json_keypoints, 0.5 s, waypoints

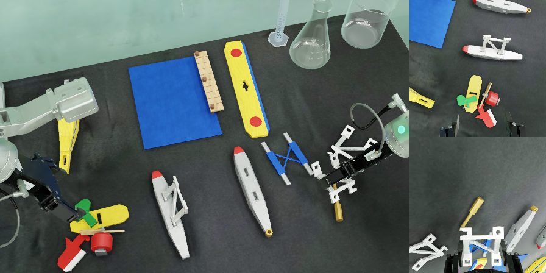R 425 -244 69, 14 41 -90, -34 88 34, 55. L 458 186 145, 4 -39 -92, -96 -28 8, 71. Camera 98 64 821, 51 -12 -85, -23 -97 0
{"right": {"points": [408.4, -293.2, 177.5, 437.8, -277.2, 56.2, 412.1, -211.3, 82.1]}, "left": {"points": [453.5, 233.4, 255.6, 414.4, 173.5, 149.1, 501.0, 199.1, 141.5]}}

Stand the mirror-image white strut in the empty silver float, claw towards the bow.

{"right": {"points": [380.9, -285.7, 184.0, 434.7, -220.4, 97.2, 430.5, -194.9, 120.7]}, "left": {"points": [455.0, 157.9, 315.3, 432.6, 54.2, 243.2, 499.7, 103.8, 208.0]}}
